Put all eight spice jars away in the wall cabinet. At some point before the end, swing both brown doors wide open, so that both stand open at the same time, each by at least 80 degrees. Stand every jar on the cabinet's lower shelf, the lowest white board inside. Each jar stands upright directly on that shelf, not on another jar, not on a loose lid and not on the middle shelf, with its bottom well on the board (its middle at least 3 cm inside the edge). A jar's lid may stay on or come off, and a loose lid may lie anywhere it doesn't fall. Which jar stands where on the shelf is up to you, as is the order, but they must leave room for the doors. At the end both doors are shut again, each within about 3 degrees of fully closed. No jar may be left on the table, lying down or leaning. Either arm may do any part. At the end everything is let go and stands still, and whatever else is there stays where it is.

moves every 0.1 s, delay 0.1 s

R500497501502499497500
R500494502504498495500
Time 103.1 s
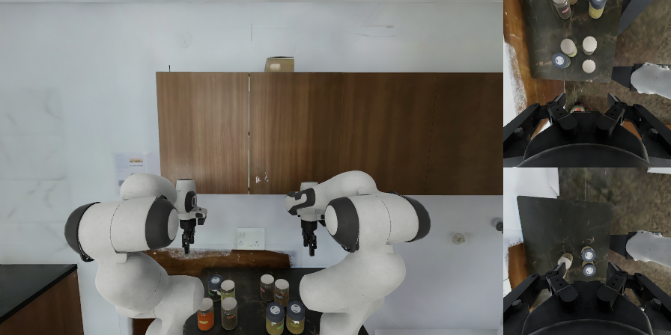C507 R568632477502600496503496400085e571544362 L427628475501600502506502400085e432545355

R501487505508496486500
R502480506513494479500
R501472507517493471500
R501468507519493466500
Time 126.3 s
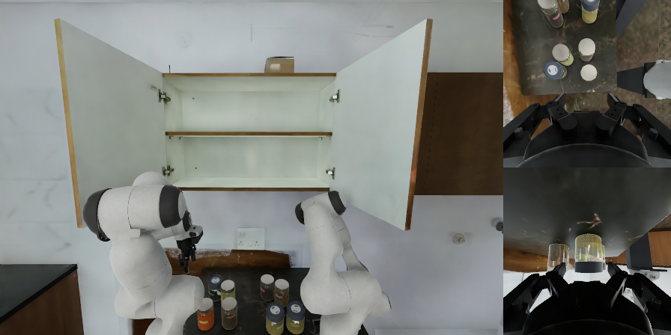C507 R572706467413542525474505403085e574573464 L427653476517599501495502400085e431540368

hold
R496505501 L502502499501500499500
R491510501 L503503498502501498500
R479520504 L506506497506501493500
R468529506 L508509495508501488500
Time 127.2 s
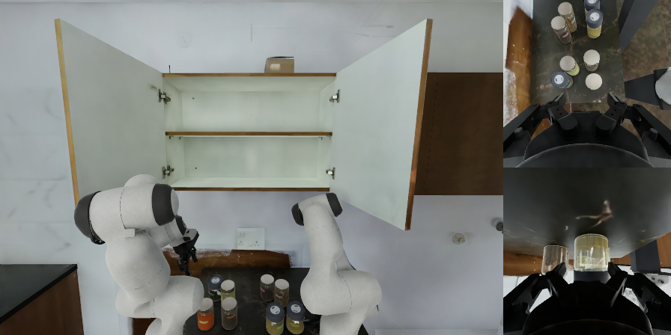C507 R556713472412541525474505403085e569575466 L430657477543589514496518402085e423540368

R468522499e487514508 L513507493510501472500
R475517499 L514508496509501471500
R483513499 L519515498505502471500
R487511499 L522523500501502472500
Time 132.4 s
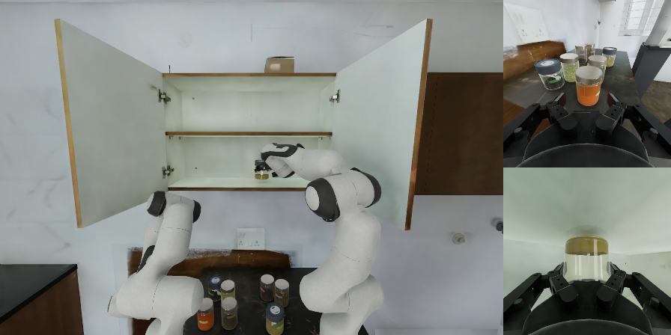C507 R512545552447541574418499443081e565537394 L424704469585540533535504406085e419570456

R494513524
R496514520
R499514516
R499513514
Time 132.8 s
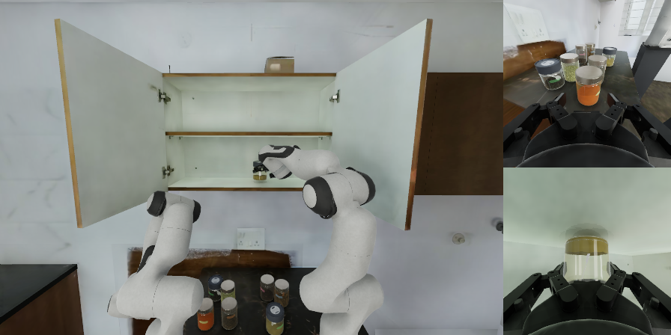C507 R510547555447541575418498443081e565537398 L424704469585540533535504406085e419570456

R500512513
R500511511
R499511511
R499511510
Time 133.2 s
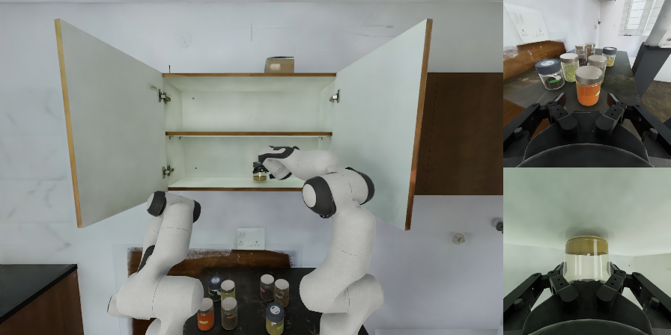C507 R510548556448541575418498443081e565537399 L424704469585540533535504406085e419570456

R499510510
R499510510
R499510510
R499510510
R500509509
R500505507
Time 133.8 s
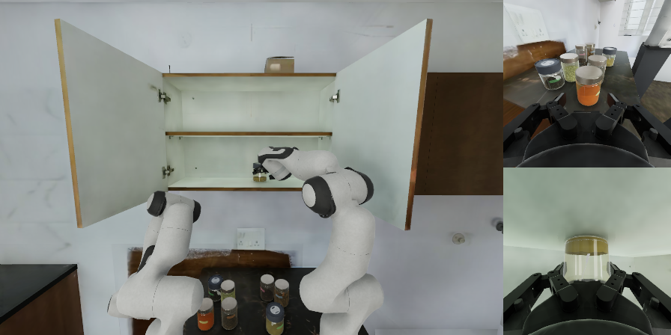C507 R510550557448542575418499443081e565537400 L424704469585540533535504406085e419570456

R500504505
R501504504
R501504503
R501504501
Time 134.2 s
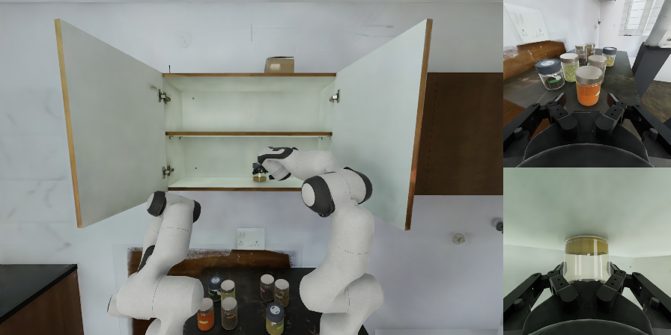C507 R510550558448541575418500443081e565537401 L424704469585540533535504406085e419570456

R501504500
R501504499
R501504499
R501504499499500499514 L504505501
R501504499 L509510502
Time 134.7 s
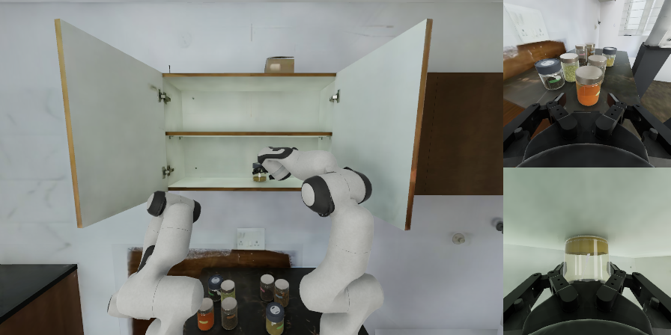C507 R510550558448541575418500443081e565537402 L424704469585540533535504406085e419570456

R501504499 L520520506
R501503499 L531530510
R500498496 L540535514
R499493493 L545538515
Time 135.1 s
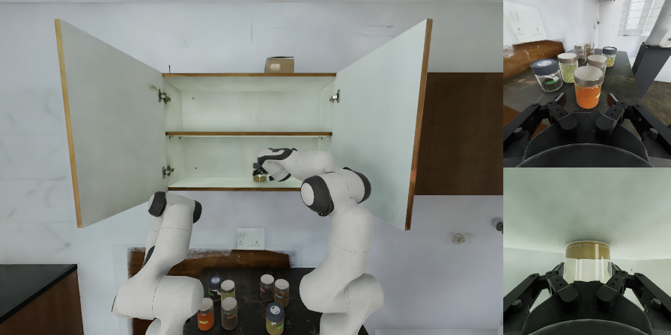C507 R510552560449543574418500443085e565537402 L431707471586540532534504406085e421571457

R501492487 L543534513
R502491482 L538530513
R507491474 L530523512
R512492467 L523518511502498502500
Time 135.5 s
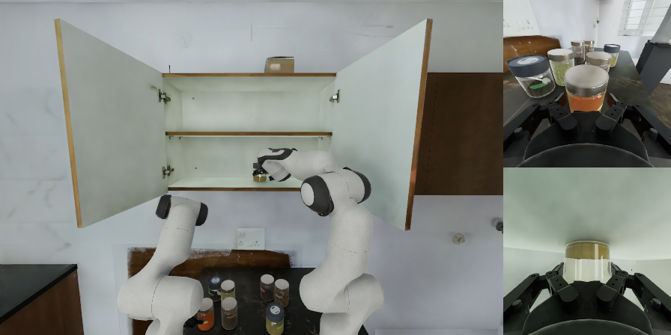C507 R510552559449543574418501443085e565537401 L444713474587540531533502406085e427574460

R520492458 L516514510502498502500
R528491452 L512512508502497501500
R537488442 L507511507502497501500
R543485434 L504511506502497501500
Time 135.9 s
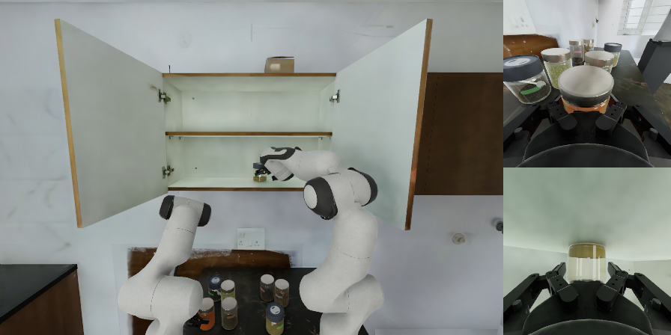C507 R516550551450544574418502443085e566537392 L448714476587539531532503405085e429575460

R542485427500498503500 L503511505502497501500
R539487423500497503500 L502511505502497501500
R528492421500493502500 L502509504502497501466
R519496422501490502500 L502507504502497501466
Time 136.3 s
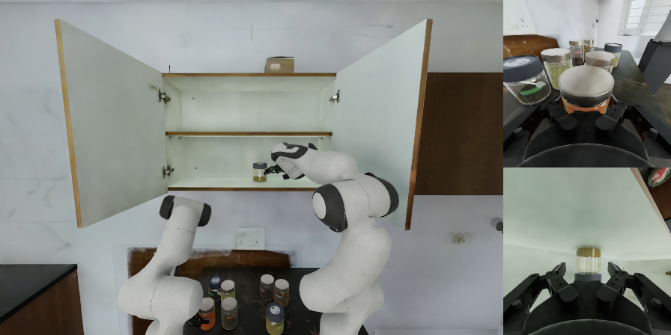C507 R528546534449545573419503441085e568540375 L448714477586539531533503406084e429575460

R505503419501484500500 L502495503501498501467
R494507416501480500500 L501484503501498502473
R483514415501475499500 L499459508500498502473
R477518415501472499500 L497434513499498501473
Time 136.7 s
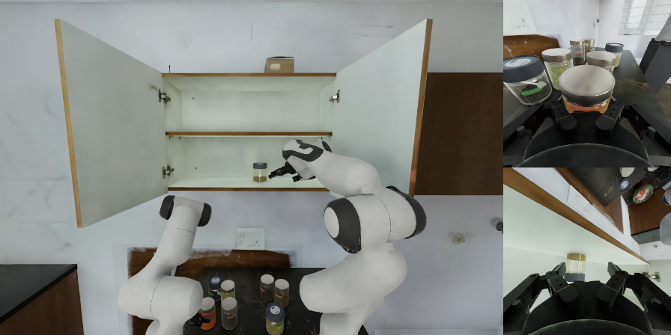C507 R528549510437550560434507425085e573546359 L447712478586541531533503406078e430569456

R474527421501471499500 L499407518e492413417
R474534428500471499500 L502390521499499500490e485405393
R477544441499473500500 L511382520499499499490
R480550451498476501500 L520380517
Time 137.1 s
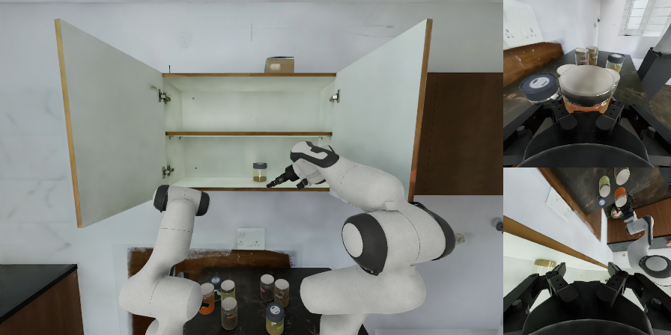C507 R521558494427553542455508411085e578550352 L446692486585544529532500405078e429555439

R484559464497478502500 L532384510500500498490
R487565472496480503500 L541390504501501498490
R490569480494483505500 L545395500
R492571488493485506500 L545399497501502498490
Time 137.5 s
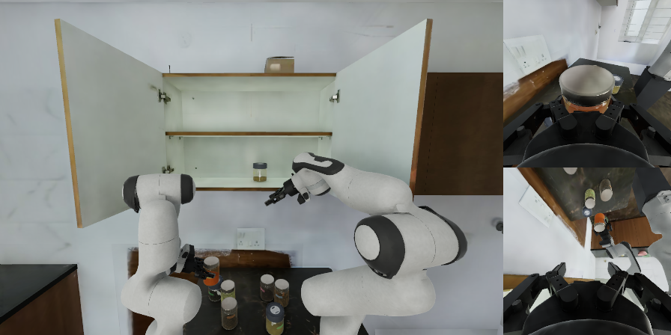C507 R518578485422557525473505404085e584551352 L455660493585544528532499405078e423539406

R494571496493487507500 L541401495501501498490
R494571501492489507500 L536401495501500499490
R496571504492491508500 L529401494502497500490
R498571505492492508500 L524401493502496500490
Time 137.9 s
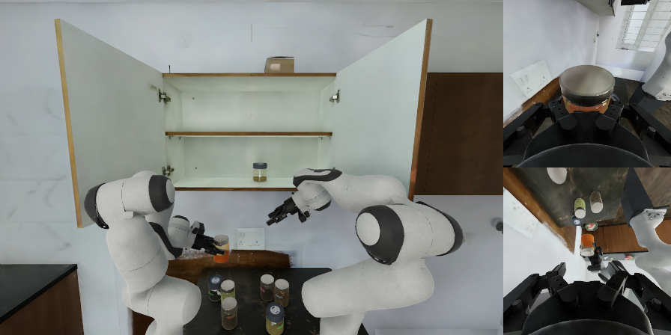C507 R519602484419558511485498401085e586547360 L467631495586543528531498405078e418539379

R501571504493494509500 L517399492502494500490
R503571503494496509500 L510398491502493500490
R506571500495497510500 L503399490502492501490
R508571498496499510500 L500400488501491501490
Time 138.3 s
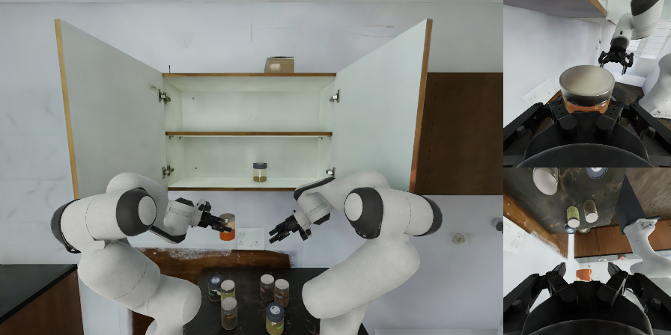C507 R522624484416555502492491401085e585542374 L473601494585541533537499407078e416545359

R512571495497500511500 L496401487501490501490
R514570492498501511500 L495402487500490501490
R517569488499503511500 L491404490500488501490
R519569487500505510500 L488406494500487502490
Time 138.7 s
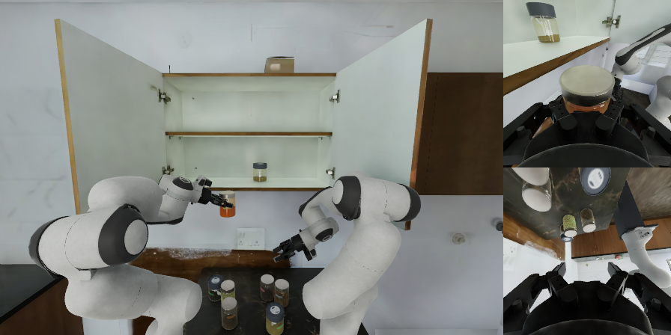C507 R528646481412548501493489401085e583538389 L473570492581540543547499412078e419551347

R521568484502507509500 L483419507499485502490
R523567482503508508500 L479432517499483502490
R526567480504510506500 L474451539498480502490
R529566478506512504500 L471465558497478503490
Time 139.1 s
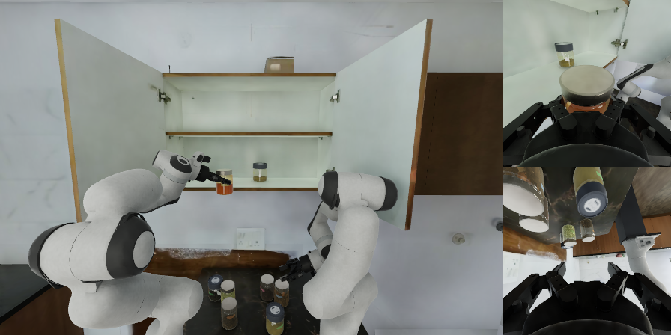C507 R535666474410542506489491401085e579538408 L468545494573539556561500421078e425551345

R530567478507514502500 L475482581497477503490
R530567477508515500500 L481493596497477503490
R525564481507515499500 L499502605497482503490
R521562484506514497500 L514506606497486502490e513465590
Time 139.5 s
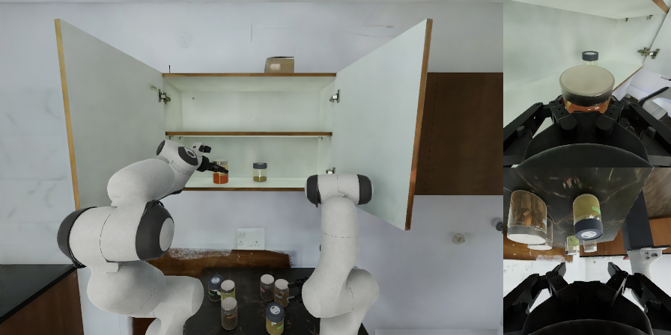C507 R543684466411540521477499403085e574544429 L462540514558540572578500437078e431545357

R514556490505511497500 L530505601497492501490
R507551495504508497500 L538504595498496501490
R502542502503506498500 L539501581
R500537506502504498500 L535500569
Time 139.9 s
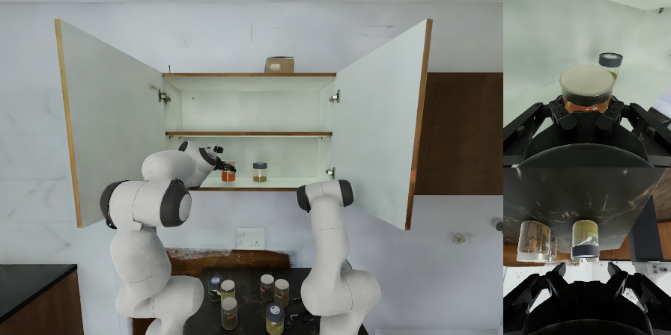C507 R546698461414541530469503405085e571555448 L473543540552542574582500442078e434538378

R499528509502503498500 L527500554
R499522510502503499500 L521501544
R501514510502503499500e500514513 L514504533
R502509509502503499500e502509508 L510506526
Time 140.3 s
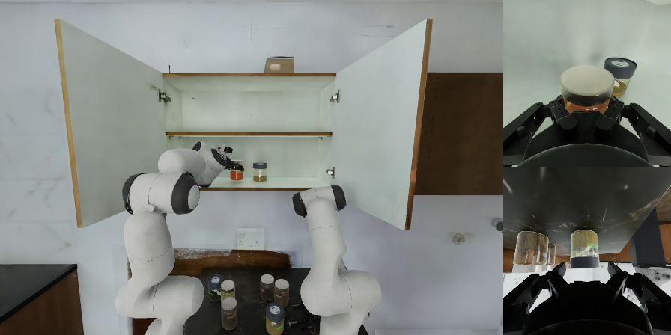C507 R545704461414541530469503405085e570562455 L481544553553542574582499442078e435537393

R504506508502503498500 L506508519
R504505508502504498500 L503510515
R504505507502503498500 L501509511
R503505507502503498500 L500508509
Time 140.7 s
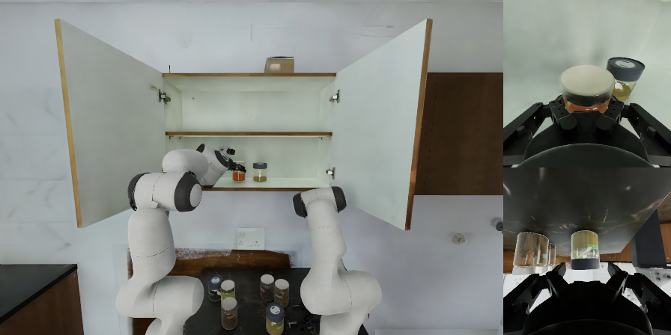C507 R545704462414540531467503406085e570563457 L483547557553542574582499442078e436537398

R503505505502502498500 L499506508
R502504503 L499506507
R501503501 L498506506
R501502500 L498506506
